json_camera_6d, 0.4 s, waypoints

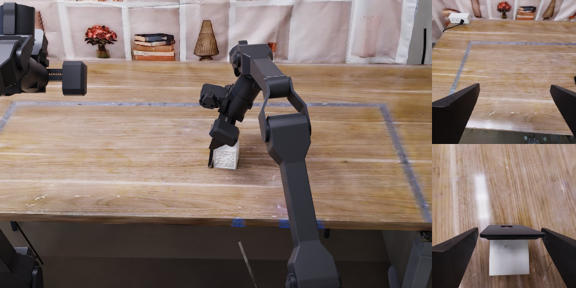R 1 -20 1396, -44 66 61, 17 -60 78, 76. L -331 -114 1155, 1 7 100, 100 0 -1, 86. Camera 855, 0 -82 -57
{"right": {"position": [0.001, -0.020, 1.396], "rotation": [-0.882, -0.446, -0.152, 0.171, -0.604, 0.778], "gripper": 0.076}, "left": {"position": [-0.331, -0.114, 1.155], "rotation": [0.001, -0.998, 0.068, 1.000, 0.000, -0.009], "gripper": 0.086}}

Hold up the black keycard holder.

{"right": {"position": [-0.002, -0.016, 1.398], "rotation": [-0.882, -0.448, -0.148, 0.171, -0.596, 0.784], "gripper": 0.077}, "left": {"position": [-0.331, -0.114, 1.155], "rotation": [0.000, -0.998, 0.068, 1.000, 0.000, -0.009], "gripper": 0.086}}
